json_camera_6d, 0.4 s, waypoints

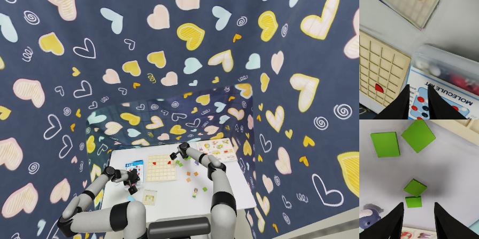R 46 278 1264, 17 59 79, -46 -67 59, 36. L -283 407 1105, 35 50 80, -85 53 4, 21. Camera 1164, -1 -68 -74
{"right": {"position": [0.046, 0.278, 1.264], "rotation": [-0.873, 0.461, -0.156, -0.457, -0.667, 0.589], "gripper": 0.036}, "left": {"position": [-0.283, 0.407, 1.105], "rotation": [0.399, 0.689, -0.605, -0.849, 0.527, 0.040], "gripper": 0.021}}

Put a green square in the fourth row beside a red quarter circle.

{"right": {"position": [0.081, 0.278, 1.281], "rotation": [-0.810, 0.561, -0.168, -0.543, -0.611, 0.576], "gripper": 0.038}, "left": {"position": [-0.283, 0.407, 1.105], "rotation": [0.400, 0.688, -0.605, -0.848, 0.528, 0.039], "gripper": 0.022}}
